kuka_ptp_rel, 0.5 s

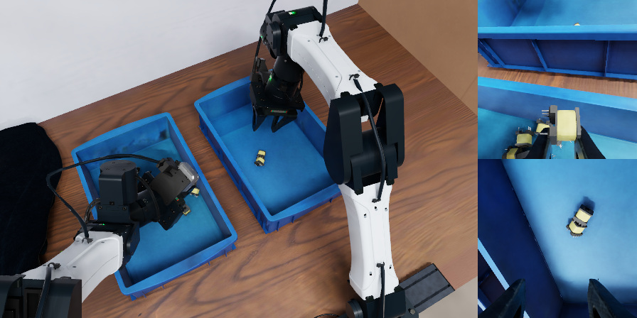R joints -9 129 119 -84 -17 8, 422 -276 138, 0 29 -96, -32 -91 -28, 38. L joints -29 114 61 16 32 34, 384 -73 102, 33 -79 -52, -94 -26 -20, 15. Camera -16 12 834, 47 -24 -85, -46 -89 0

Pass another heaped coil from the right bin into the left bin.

R: PTP_REL {A1 1.67, A2 3.84, A3 1.49, A4 -0.24, A5 4.64, A6 13.94}
R: GRIP(38.2)
L: PTP_REL {A1 -1.82, A2 3.97, A3 -2.04, A4 1.34, A5 -7.47, A6 1.71}
L: GRIP(9.1)
